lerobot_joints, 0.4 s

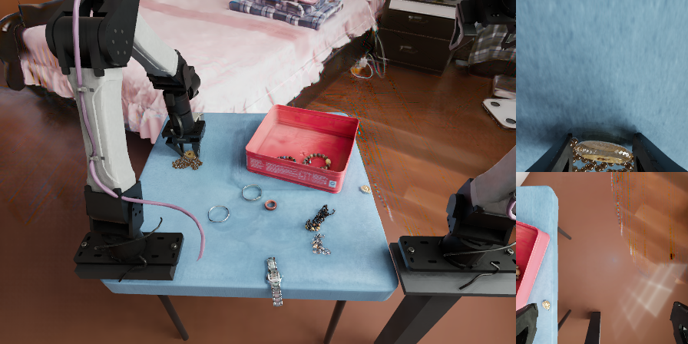R joints -13 75 92 -79 -6 -12, 280 -357 323, 47 0 -88, 0 -100 0, 90. L joints -8 112 63 -40 0 -5, 326 264 13, 2 0 -100, -5 -100 0, 38. Camera -322 33 562, 72 5 -69, 4 -100 -3
{"right_j1.pos": -13.4, "right_j2.pos": 75.2, "right_j3.pos": 91.6, "right_j4.pos": -78.7, "right_j5.pos": -6.4, "right_j6.pos": -11.8, "right_grip.pos": 100, "left_j1.pos": -8.2, "left_j2.pos": 111.8, "left_j3.pos": 63.2, "left_j4.pos": -40.3, "left_j5.pos": -0.1, "left_j6.pos": -5.3, "left_grip.pos": 43}

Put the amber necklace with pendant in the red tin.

{"right_j1.pos": -13.4, "right_j2.pos": 75.2, "right_j3.pos": 91.6, "right_j4.pos": -78.7, "right_j5.pos": -6.4, "right_j6.pos": -11.8, "right_grip.pos": 100, "left_j1.pos": -12.0, "left_j2.pos": 106.4, "left_j3.pos": 77.5, "left_j4.pos": -63.9, "left_j5.pos": 0.0, "left_j6.pos": -9.1, "left_grip.pos": 0}
